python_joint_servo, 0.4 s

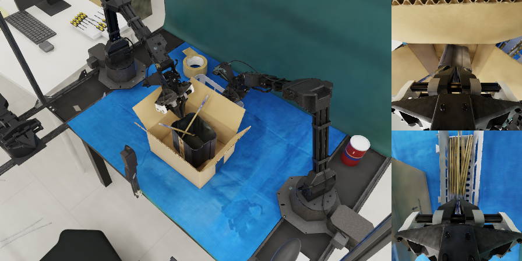R joints -21 23 10 18 37 -30, 144 4 61, -5 40 -92, 100 -6 -8, 3. L joints -9 4 20 1 46 169, -65 50 143, -4 -33 -94, 100 2 -5, 0. Camera -617 -523 1074, 46 41 -79, 67 -74 0
right.servo_j([-0.371, 0.410, 0.177, 0.319, 0.643, -0.518])
right.gripper.move(0.003)
left.servo_j([-0.158, 0.078, 0.346, 0.010, 0.812, 2.952])
left.gripper.move(0.000)

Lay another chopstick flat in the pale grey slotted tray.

right.servo_j([-0.369, 0.418, 0.226, 0.353, 0.578, -0.557])
right.gripper.move(0.020)
left.servo_j([-0.156, 0.089, 0.346, 0.006, 0.824, 2.953])
